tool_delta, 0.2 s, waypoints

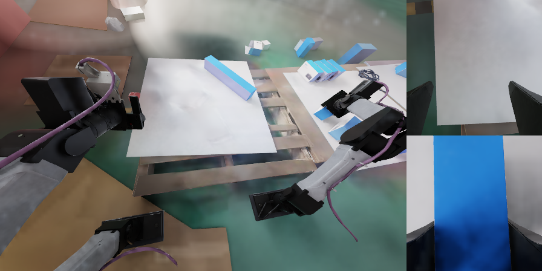R 804 508 427, 66 58 48, 58 1 -82, 62. L -240 370 233, 0 60 80, 100 0 0, 87. Camera 557, 7 91 41, 100 -7 0

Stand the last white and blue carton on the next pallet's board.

R502516504496500500460 L500500500500500499501
